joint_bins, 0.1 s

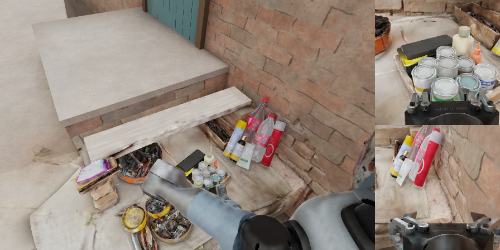R joints -110 78 72 136 17 -33 -39, 303 -334 232, 79 21 -58, 26 -97 0, 104. L joints 168 48 -77 -108 -93 -42 -69, 471 223 68, 80 14 -58, 19 -98 2, 51. Camera -143 393 1099, 72 -7 -69, -8 -100 1

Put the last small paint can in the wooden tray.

128 128 128 128 128 128 128 255 128 128 128 128 128 128 128 91
